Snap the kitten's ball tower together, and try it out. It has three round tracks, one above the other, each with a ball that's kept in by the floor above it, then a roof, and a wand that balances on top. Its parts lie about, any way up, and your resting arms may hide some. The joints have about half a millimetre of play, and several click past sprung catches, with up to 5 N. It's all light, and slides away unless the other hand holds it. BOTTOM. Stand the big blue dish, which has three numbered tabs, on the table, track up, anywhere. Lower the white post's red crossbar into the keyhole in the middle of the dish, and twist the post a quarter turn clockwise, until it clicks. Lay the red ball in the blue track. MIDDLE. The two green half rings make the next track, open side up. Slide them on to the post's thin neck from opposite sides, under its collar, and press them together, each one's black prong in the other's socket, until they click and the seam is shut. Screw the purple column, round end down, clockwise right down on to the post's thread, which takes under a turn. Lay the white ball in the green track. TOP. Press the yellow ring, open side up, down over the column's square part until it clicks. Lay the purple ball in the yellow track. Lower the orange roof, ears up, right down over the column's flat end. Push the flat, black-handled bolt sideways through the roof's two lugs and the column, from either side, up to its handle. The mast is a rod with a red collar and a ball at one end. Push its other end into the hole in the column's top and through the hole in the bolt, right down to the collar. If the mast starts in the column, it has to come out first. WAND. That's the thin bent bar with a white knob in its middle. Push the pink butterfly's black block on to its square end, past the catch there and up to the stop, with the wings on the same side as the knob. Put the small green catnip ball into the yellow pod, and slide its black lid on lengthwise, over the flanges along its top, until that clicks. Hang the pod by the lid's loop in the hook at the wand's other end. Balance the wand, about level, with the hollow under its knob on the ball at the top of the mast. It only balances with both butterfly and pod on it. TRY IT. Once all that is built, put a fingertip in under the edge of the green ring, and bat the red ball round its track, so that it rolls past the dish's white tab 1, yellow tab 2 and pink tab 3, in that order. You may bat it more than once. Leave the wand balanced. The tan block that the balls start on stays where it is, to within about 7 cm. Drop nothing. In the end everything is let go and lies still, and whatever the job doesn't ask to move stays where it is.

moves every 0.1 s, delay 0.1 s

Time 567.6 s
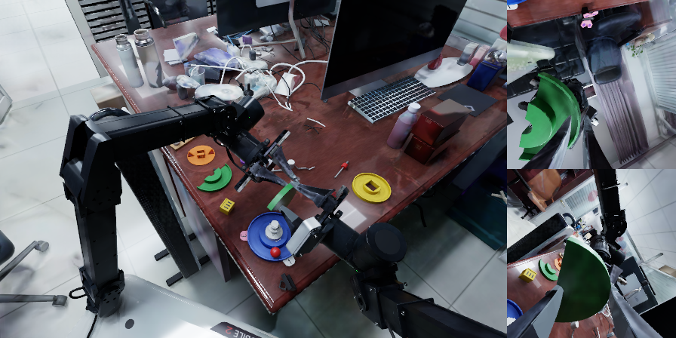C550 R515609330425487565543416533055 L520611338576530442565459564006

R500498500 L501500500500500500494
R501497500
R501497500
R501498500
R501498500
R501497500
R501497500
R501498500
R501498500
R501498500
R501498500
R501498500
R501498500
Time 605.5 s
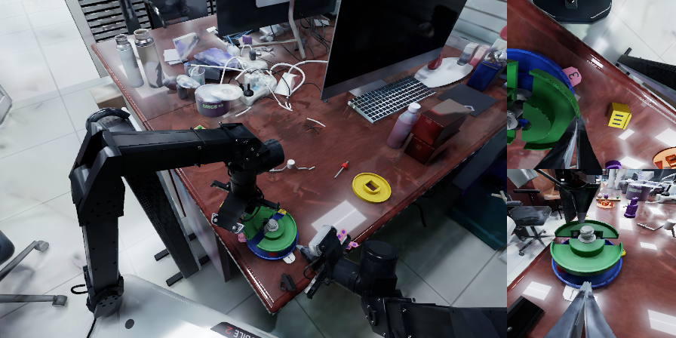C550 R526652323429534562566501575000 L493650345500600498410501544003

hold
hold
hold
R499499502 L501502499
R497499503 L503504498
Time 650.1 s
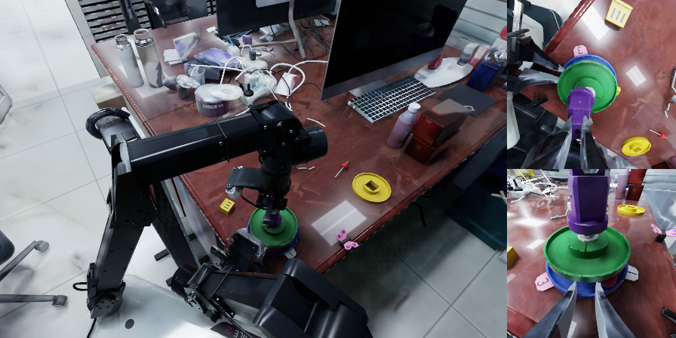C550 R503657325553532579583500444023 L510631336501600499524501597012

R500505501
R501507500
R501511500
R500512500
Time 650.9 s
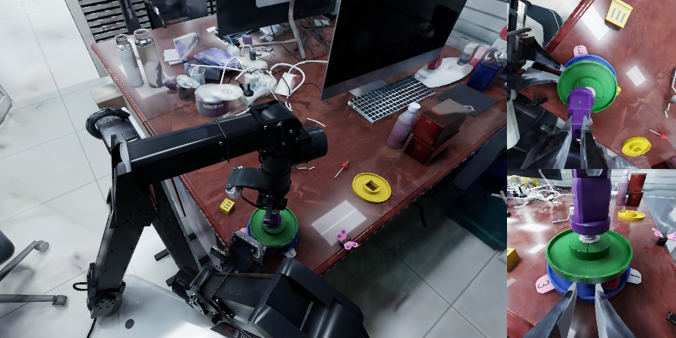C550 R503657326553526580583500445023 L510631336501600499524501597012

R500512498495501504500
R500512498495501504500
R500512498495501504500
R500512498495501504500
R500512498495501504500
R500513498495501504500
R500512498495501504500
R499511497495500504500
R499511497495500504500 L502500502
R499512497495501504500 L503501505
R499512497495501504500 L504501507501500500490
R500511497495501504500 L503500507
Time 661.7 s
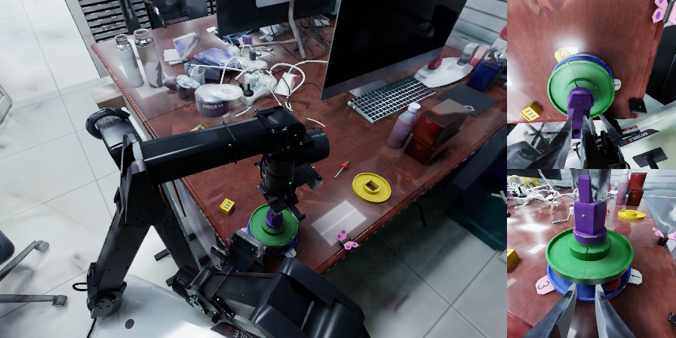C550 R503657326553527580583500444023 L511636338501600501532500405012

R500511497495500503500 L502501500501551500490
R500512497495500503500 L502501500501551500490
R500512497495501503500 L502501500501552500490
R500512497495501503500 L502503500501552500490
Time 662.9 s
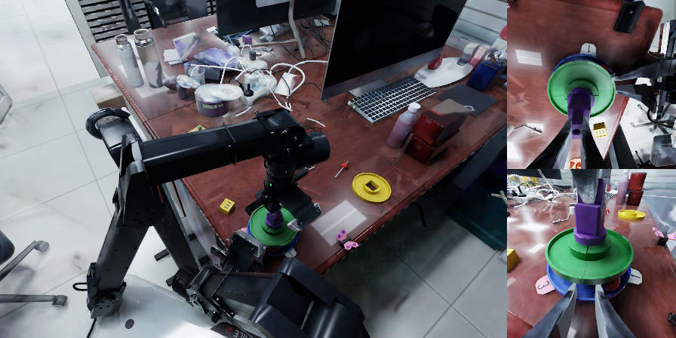C550 R503657326554527580583500444023 L511636338502600501421502439012

R500511497495500503500
R500512497495500503500
R500512497495500503500
R500512497495501503500
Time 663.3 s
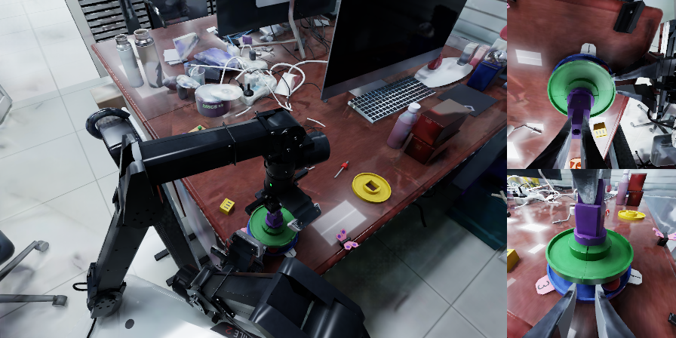C550 R503657326553526581583500445023 L511636338502600501421502439012

R500512496494501504500
R500511496495501504500
R500512497495500503500
R500512497495500503500
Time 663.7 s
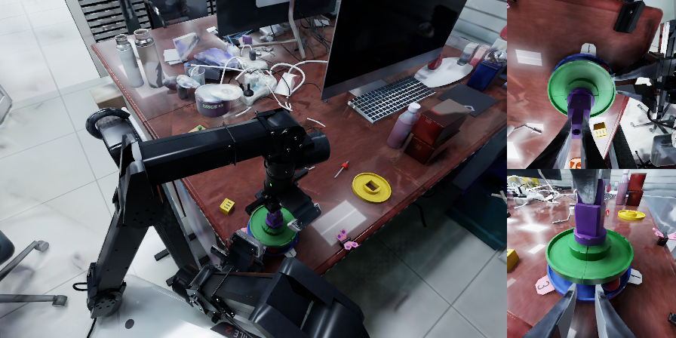C550 R503657326553526580583500445023 L511636338502600501421502439012

R499512496494500503500
R500512496494501504500
R500512496494501504500 L500500500500505500490
R500512496494501504500 L500500500500510500490
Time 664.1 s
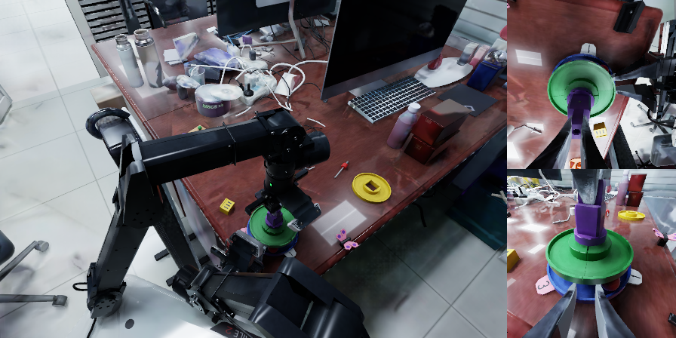C550 R503657326553526580583500445023 L511636338502600501420502440012

R500512496495500503500 L500500500500513500490
R500512496495500503500 L500500500500514500490
R500512497495500503500 L500500500500514500490
R500512497494501503500 L500500500501515500490
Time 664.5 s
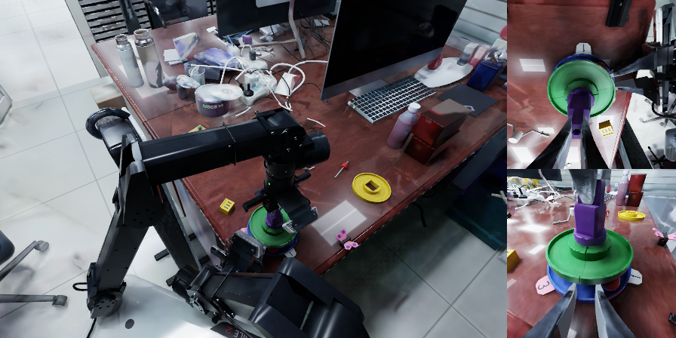C550 R503657326553526581583500445023 L511636338502600500412502453012

R500512496494501503500 L500500500501515500490
R500511496494501504500 L500500500501515500490
R500511496495500503500 L500500500501515500490
R500512496495500503500 L500500500501515501490
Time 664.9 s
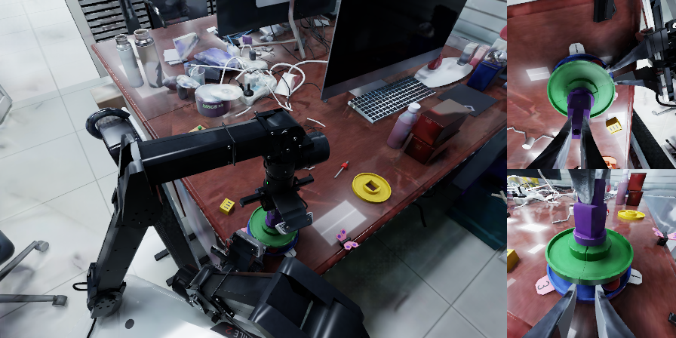C550 R503657326554526580583500444023 L511636338502600500405502468012

R500512496495500503500 L499500501501515501490
R500512496494500503500 L498500501501515502490
R500512496494501503500 L500500500500500500490
R500512496494501503500 L500500500500500500490
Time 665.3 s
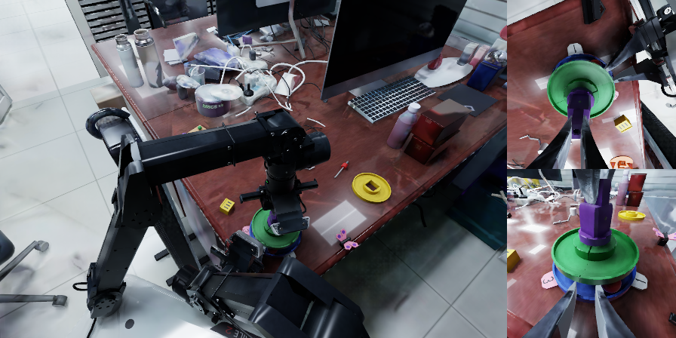C550 R503657326553526580583501445023 L512636337503600499402503481012

R500512496494500503500
R500511496495500503500
R500512496495500503500
R500512497494501503500
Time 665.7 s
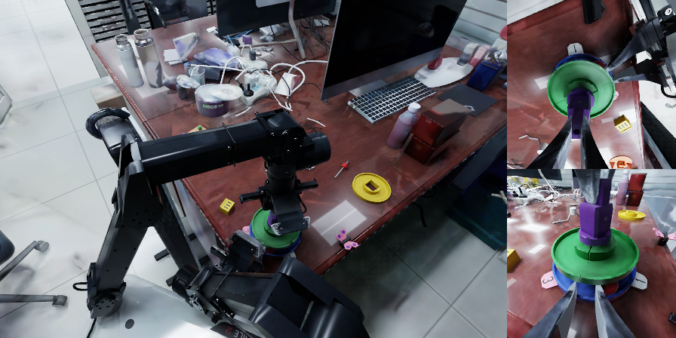C550 R503657326553526580583500445023 L512636338503600500402503480012

R500512497494501503500
R500506498497501501500 L500498500
R500500499500501499500 L501496500
L500496500500500500516
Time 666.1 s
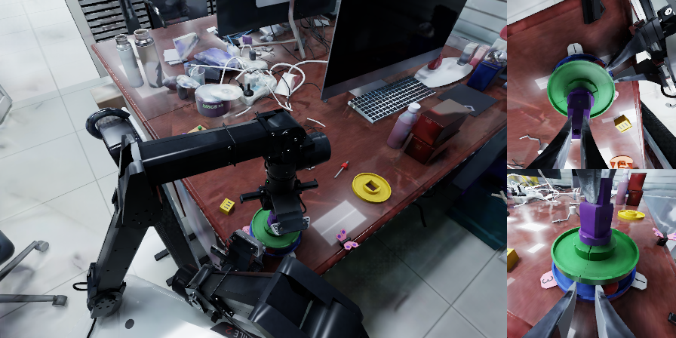C550 R503657326554527580583499444023 L513636338503600499402503480012

L500496500500500500516
L500497500500500499512
L501497499
L501497499
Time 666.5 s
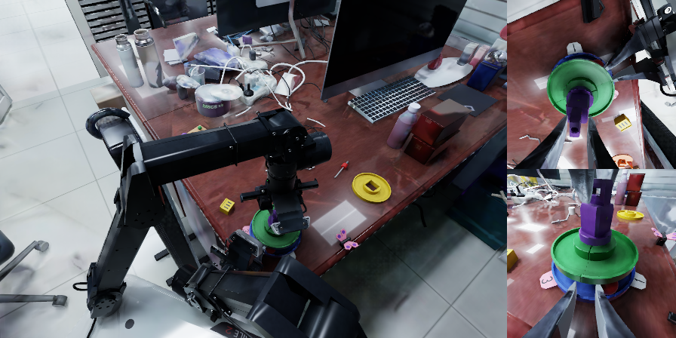C550 R503657326555526580583500444023 L512636338502600500402502481026

L501496499
L501496499
R499500499 L501491499
R499499499 L501486499
R497498496 L500478499
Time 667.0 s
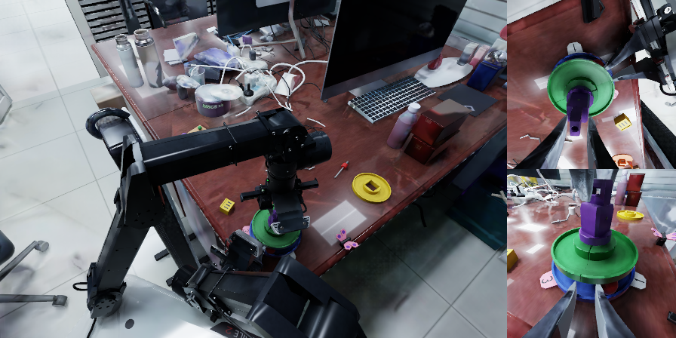C550 R503657326554527580583499444023 L513634338503600500402503481026

R496496494 L498476498
R492493488 L488481509499490500500
R490491485 L478489520498480499500
R494491490 L471496529498473497500
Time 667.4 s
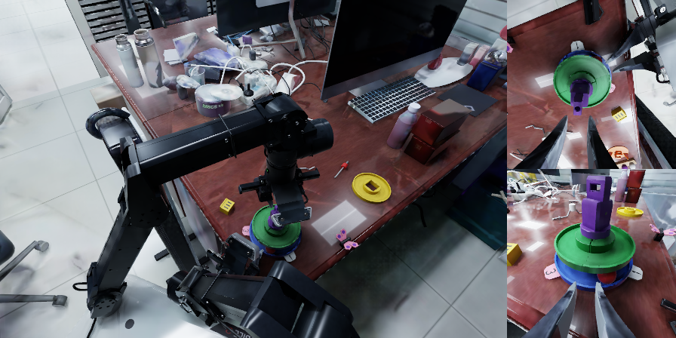C550 R500657321554530579582499443023 L509629341502600500404502472026

R500490498504500499500 L471496532498472495500
R501491503504500499500 L472499534498472494512
R501492504503499499500 L471502535498471494512
R500492504503499498500 L467503539498470493507
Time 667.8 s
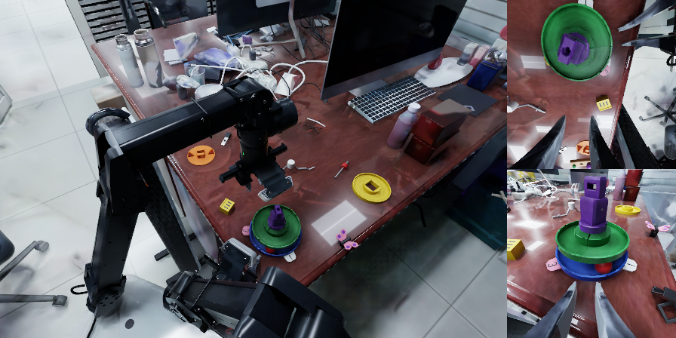C550 R500657320555530578582500443023 L496630355505600500420503440036

R500492504503499498500 L465503542499468493500
R500490504504499498500 L463504546499467493500
R501491504503499498500 L462505548499466493500
R500491504503499498500 L461506549499465492500
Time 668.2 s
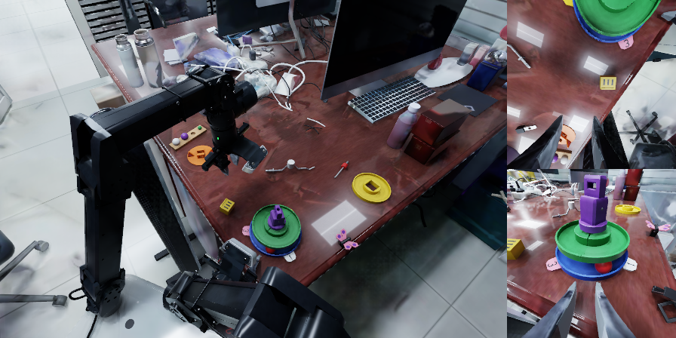C550 R500657320555530578582500443023 L479633373510600502452506413037

R500492504503499498500 L460508550499465492500
R500492504503499498500 L460510550498465493500
R501492504503499498500 L461509551499465493500
R500492504503499498500 L464507549500466492500
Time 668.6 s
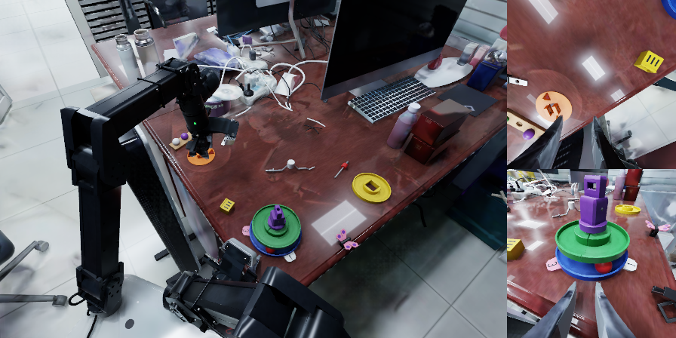C550 R500657320555530578582500443023 L462638393513599506495506400037

R500492504503499498500 L465507547500467492500
R501492504503499498500 L468507544500469492500
R501492504503499498500 L470507541500470492500
R500492504503499498500 L474506538500471492500
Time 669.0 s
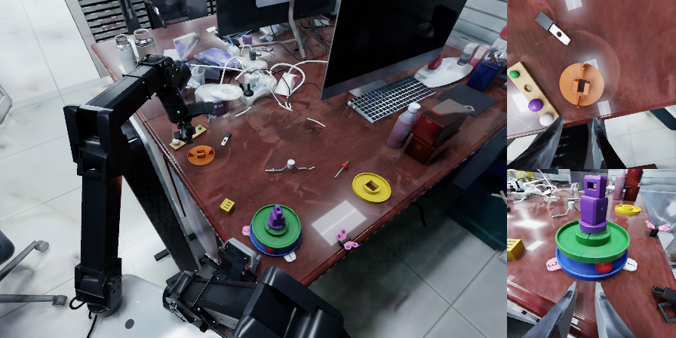C550 R500657320555530578582500443023 L447643410516598511535505406037

R500492504503499498500 L476505536501472492500
R500492504503499498500 L487501521501482495500
R501492504503499498500 L498498508500492496500
R501492504503499498500 L505494502501498497500
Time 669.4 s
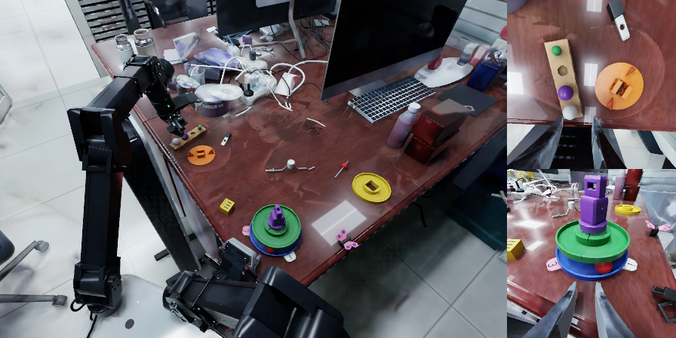C550 R499657320555530578582500443023 L439645419517597515557503418037

R500492504503499498500 L506495500
R500492503503499498500 L504496500
R501492503503499498500 L504495501
R500492504503499498500 L504494502
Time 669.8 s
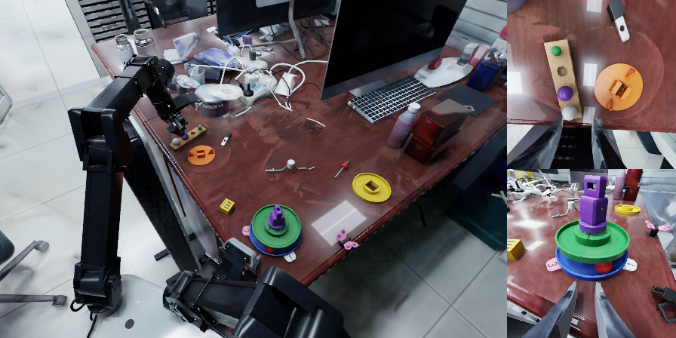C550 R500657320555530578582500443023 L439646418517597514556502417037

R500492504503499498500 L504494502
R500492504503499498500 L503494502
R500492504503499498500 L503494502
R500492504503499498500 L503494502
R501492503503499498500 L503495501
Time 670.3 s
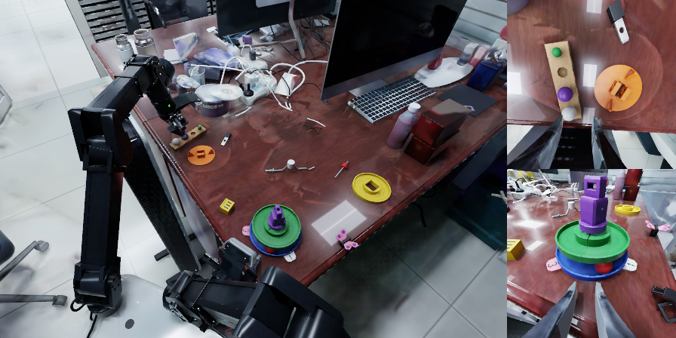C550 R499657320555530578582500442023 L440645419518597515557502418037

R501493503503498498500 L503495501
R500494503503499498500 L503495501
R499494503503499499500 L503495501
R499493503503499499500 L503495501
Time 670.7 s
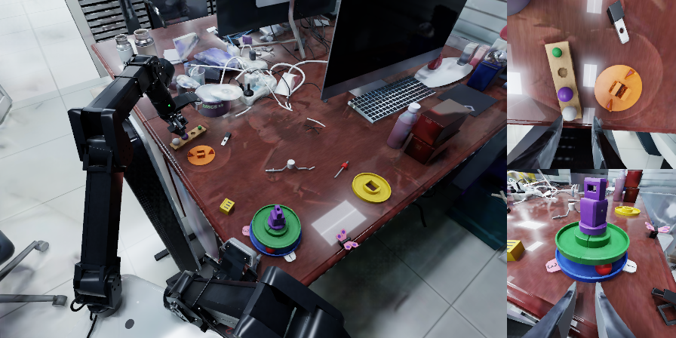C550 R500656320555529579582500443023 L440645419518597515557502418037

R500495502 L503495501
R500495502 L503495501
R500495502 L503495501
R500495502 L503495501
R500495502 L502496501
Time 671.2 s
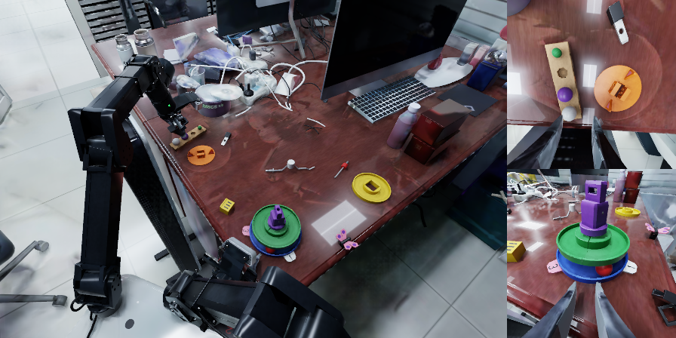C550 R500656320555528579582499443023 L440645419518597515557502418037

R500496501 L502496501
R500496501 L502496501
R500497501 L502496501
R500496502 L502496501
R499496502 L493502512501489497500
R499496502 L484508523500478496500
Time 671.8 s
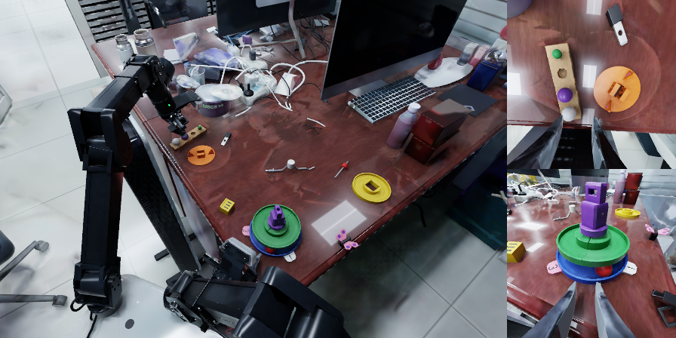C550 R500656320555528579582499443023 L440644420519597517559502420037

R499481498 L486510519500482497500
R498465495 L491510506498490499500
R502454496 L498504501
R507452498 L501503500
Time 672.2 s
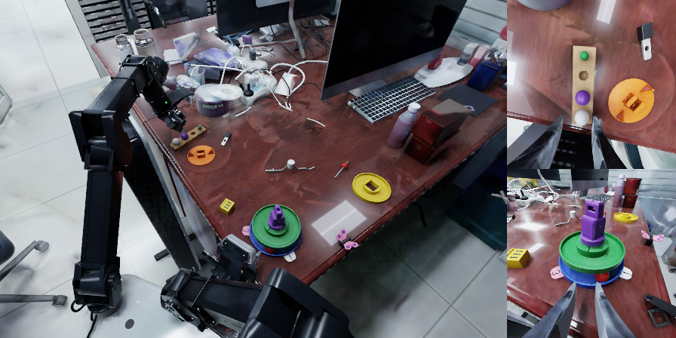C550 R499647319554527579583500443023 L436646424519596520572500431037

R516453504498502500500 L499502500
R522453508495504500500 L499503501
R530455512490507500500 L499503500
R536458515485510501500 L499503500
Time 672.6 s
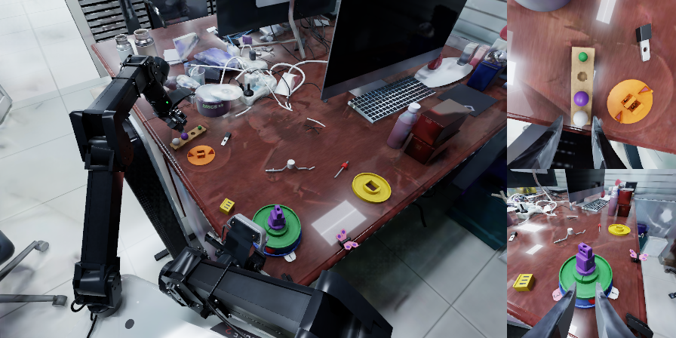C550 R507629322558532575579499439023 L437646424519596520572500431037

R543463519481511503539 L498503500
R549468521479511504539 L498502501
R553475525478510507525 L498502500
R556480528478508509507 L499502500
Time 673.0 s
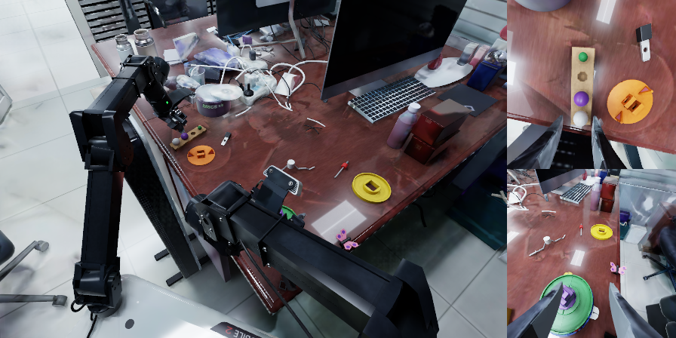C550 R525617331566552554568489428061 L437646425519596520572500431037

R557489531479505513500 L499503500
R557495532481503515500 L499503500
R555505534485499516500 L499503500
R553513535489497516500 L498503500
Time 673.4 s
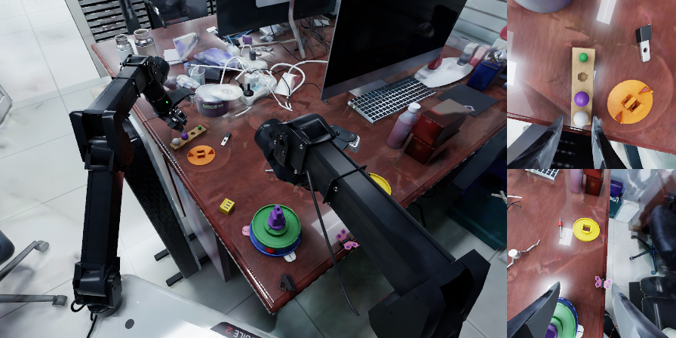C550 R549614344559574534564484425062 L437646425519596520572500431037

R548520536494494515500 L498503500
R544523537497493514500 L499503499
R539527535501492512500 L499504499
R536530533503492510500 L499504499
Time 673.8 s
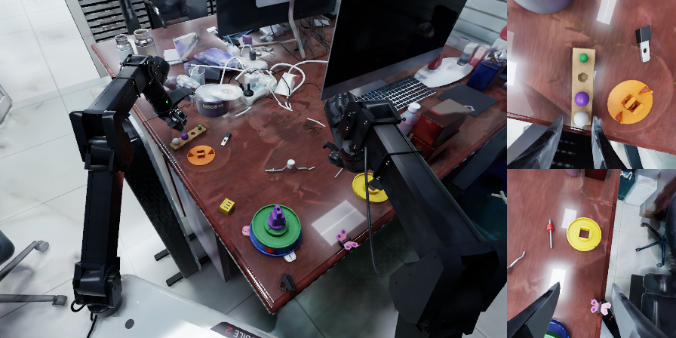C550 R569623355544585529569490428062 L437646425519596520572500431037

R529531531505492507500 L499503500
R526532529506492506500 L498503500
R521534526505493504500 L498503500
R518533524506494503500 L498504499
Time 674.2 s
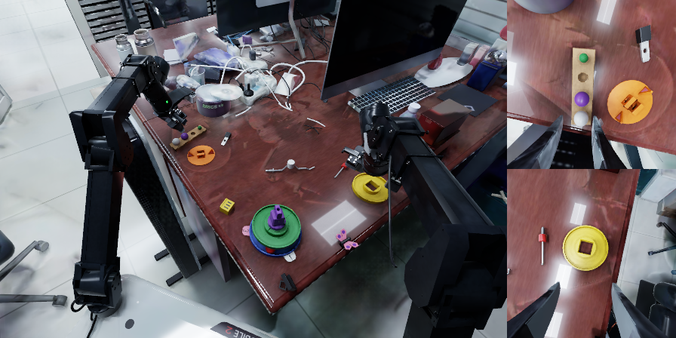C550 R581637363534587534574497433062 L437646425519596520572500431037

R513534520505496502500 L499504499
R510533518504497501500 L499504499
R505518514504498500500 L499504499
R501504509503499500500 L499503500
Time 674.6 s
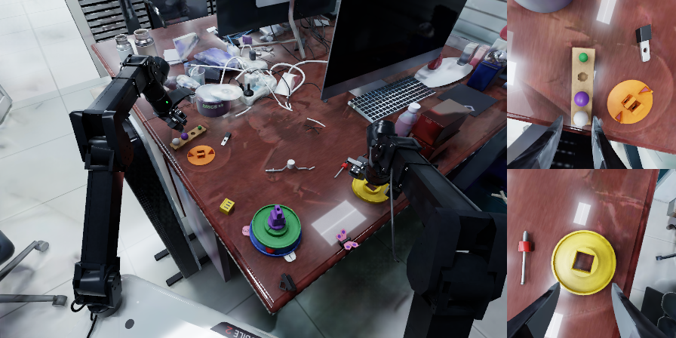C550 R585651367532588536576499434062 L437647424519596520572500431037

R499495507504499500500 L499502500
R500495506503499500500 L498502500
R499496506503499500500 L498503500
R499495505 L499503500
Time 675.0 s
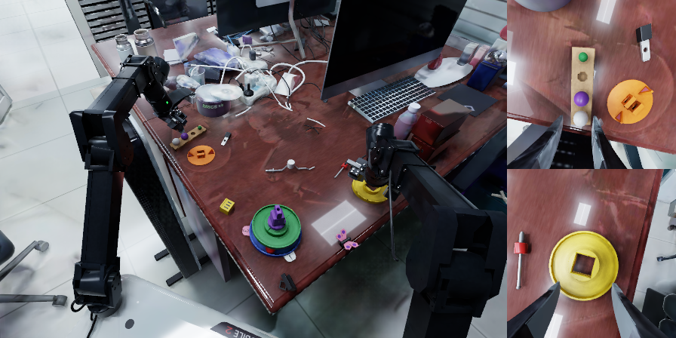C550 R585651368532587537576499435062 L437646424519596520572500431037

R499495505 L499502500
R499495506 L499502500
R499495506 L498502500
R499495505 L498502500
R499495505 L499502500
R499495505 L499502500
R499496505 L499502500
R499496505 L498502500
R499496504 L498503500
R499496504 L499503500
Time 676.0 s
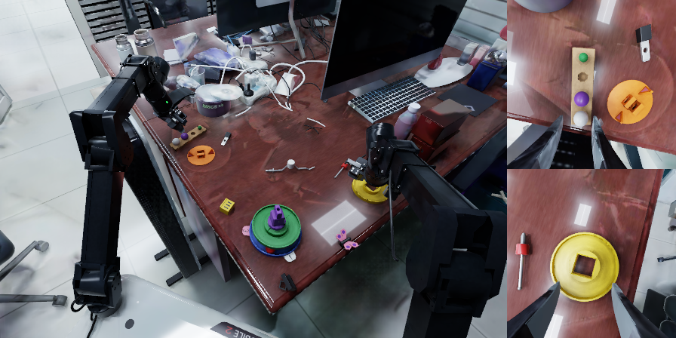C550 R585650368532587537576500435062 L437646425519596520572500431037

R499496504 L499503500
R499496504 L499503499
R499497503 L499503499
R499496503 L499504499
R499497504 L498503499
R499497504 L498503500
R499497503 L499502500
R499496503 L499502500
R499497504 L499503499
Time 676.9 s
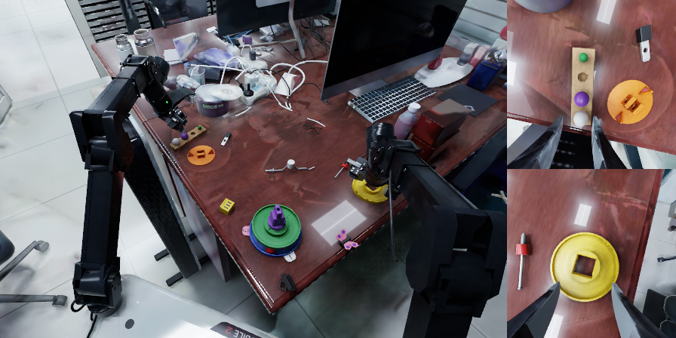C550 R585650368532587537576500435062 L437646425519596520572500431037

R499497504 L498503499
R503507509 L499511500
R506516513502498500500 L500517501
R508520514 L501517502
R507516512502498500500 L501512503
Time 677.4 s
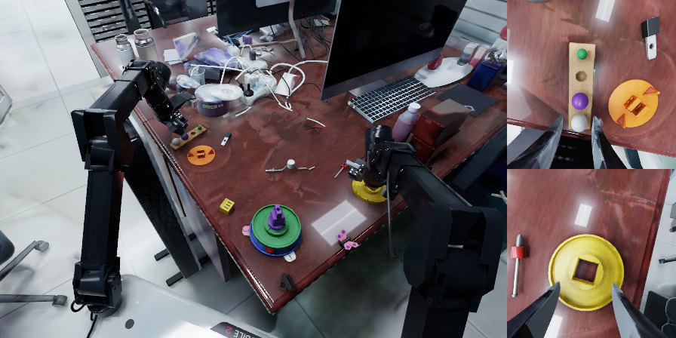C550 R586656371532587538577500436062 L437652424519597518572499431037

R506511511502498500500 L501508503
R504506510 L500504502
R501502507 L500504502
R500498505 L500505502
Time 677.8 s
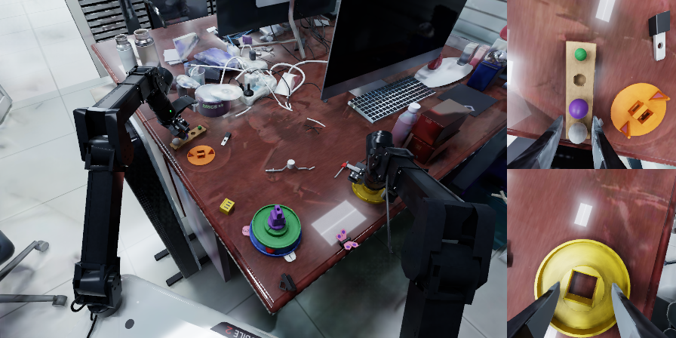C550 R588660372532587538577500436062 L437655425519596519572499431037

R500498505 L500507503
R500498504 L500507503
R500498504 L500508502
R500498504 L500511502
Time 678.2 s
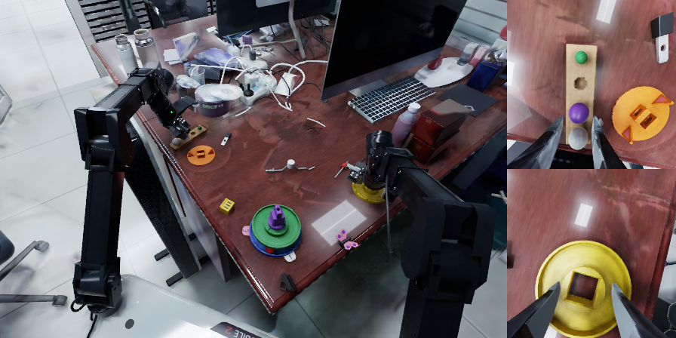C550 R588660373532587538577500436062 L438656425519596520572500431037

R500498504 L500509501
R500498504 L499506501
R500498503 L499505500
R500499502 L498505500
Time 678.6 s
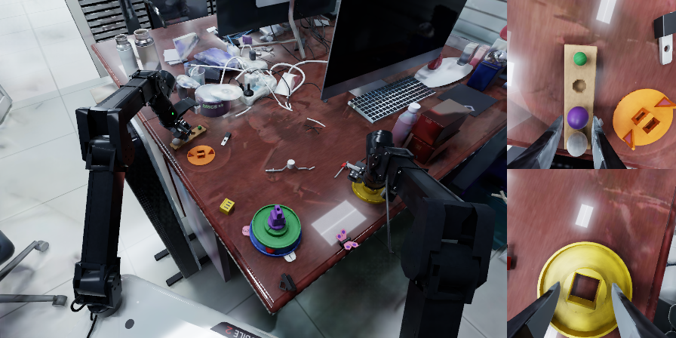C550 R588659373531586539577501437062 L438657426519596520572500431037

L498504500
L498504500
L499505500
L498505500
L499504500
L498504500
L498504500
L498504500
L498504500
L498504500
L499504500
L499503500
hold
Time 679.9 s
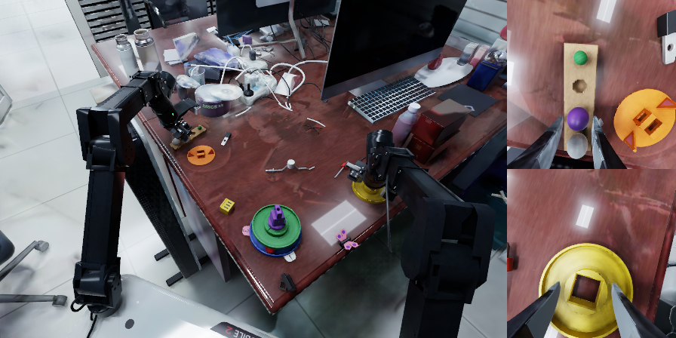C550 R588659374531586540577501437062 L438658426519596519572500431037

hold
R500500500500500500460 L499501500500500501462
R500500500500500500460 L500501500500500500462
R500500500500500500460 L500501500500500500476
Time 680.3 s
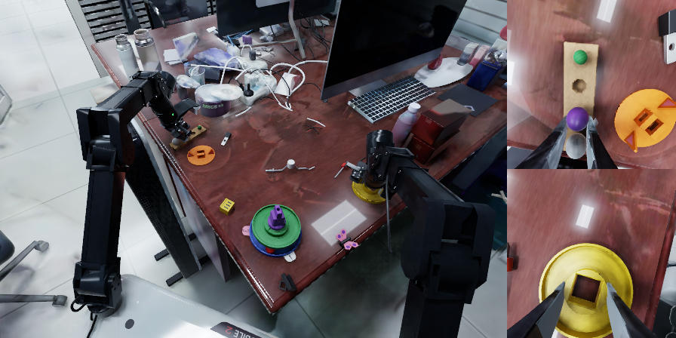C550 R588659374531586540577501437048 L438658426518596519572500431024

R500500500500500500460 L500501500500500500476
R500500500500500500460 L500501500500500500476
R500500500500500500460
hold
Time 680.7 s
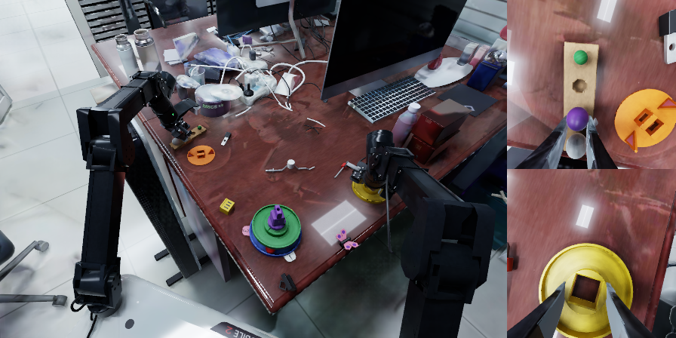C550 R588659374531586540577501437048 L438658426518596520572500431024

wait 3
L504488493
L509475486
L517470474499502500490
L523469467499503500490
L527476461498504500490
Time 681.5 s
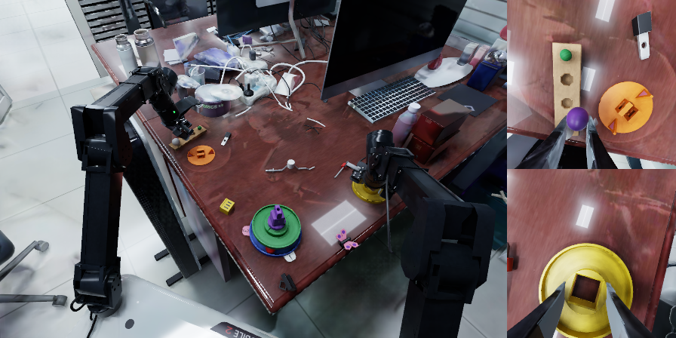C550 R588659374531586540577501437048 L443650418519597518571500429024

L529481457497504501490
L532482453496506502490
L534483451496507502490
L536485445496507502490
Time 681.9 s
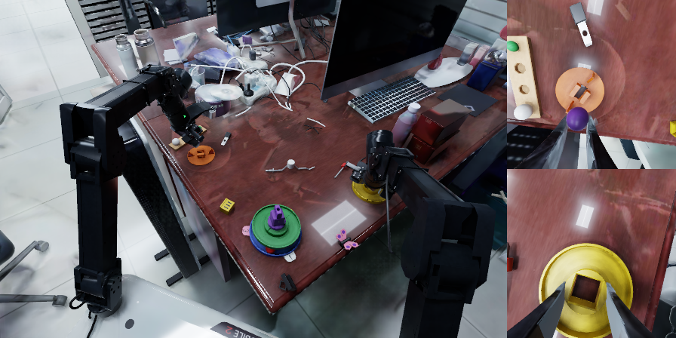C550 R588659374531586540577501437048 L456644401518598512564498424024

L537487442496507503490
L539488441496508503490
L540489440496508503490
L538492440497508504490
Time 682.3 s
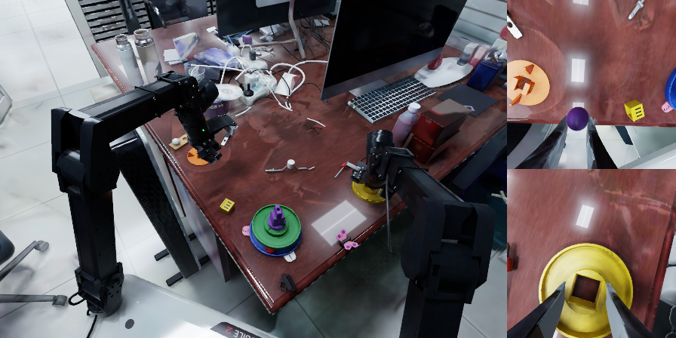C550 R588659374531586540577501437048 L472640379516599506555496416024

L537493441497508505490
L535495444498508505490
L533497446498507505490
L530500450499506504490
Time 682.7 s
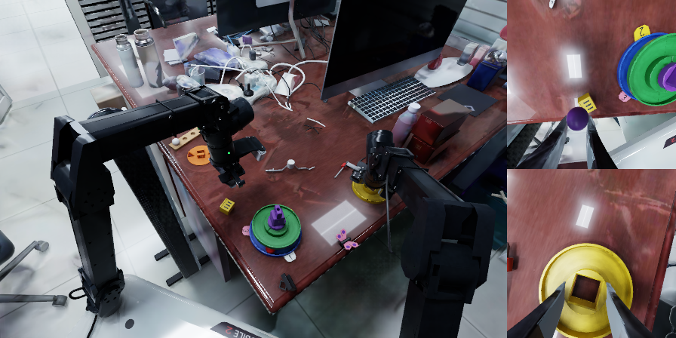C550 R588659374531586540577501437048 L487639357511599502544497410024

L528501453500506504490
L525504459501505504490
L524507462501505504490
L520517470500503503490
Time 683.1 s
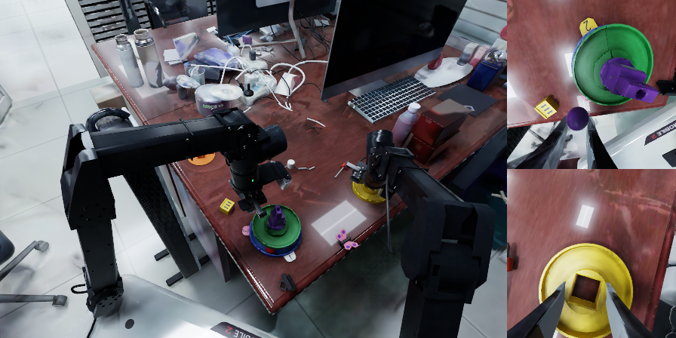C550 R588659374531586540577501437048 L498641340507600501535499406024

L517524477500502502490
L509516489
L504505497
hold
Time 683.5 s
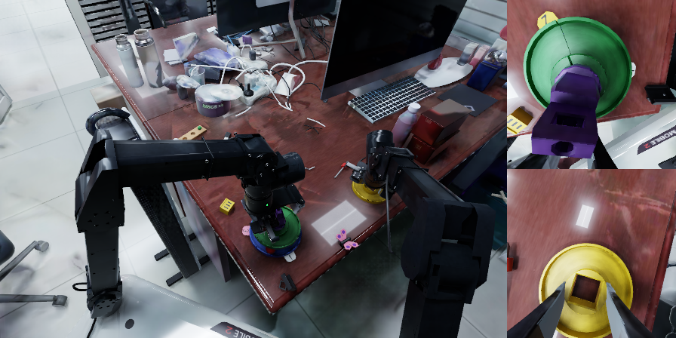C550 R588659374531586540577501437048 L502647333505600501533499406024

hold
hold
hold
hold
hold
